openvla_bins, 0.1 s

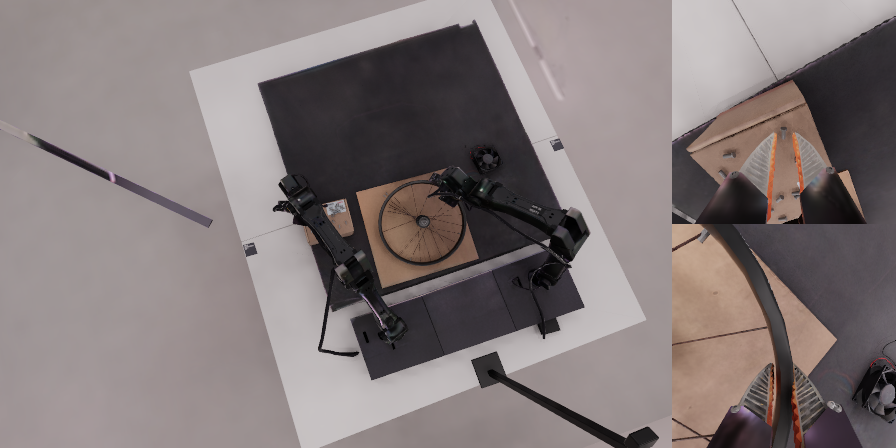R 391 -130 1243, -13 -20 97, 51 -85 -10, 14. L -105 -33 1217, -3 13 99, 17 -98 14, 14. Camera 1303, 0 -19 -98

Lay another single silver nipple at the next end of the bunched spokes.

128 128 128 128 128 128 27 128 128 129 128 128 128 37
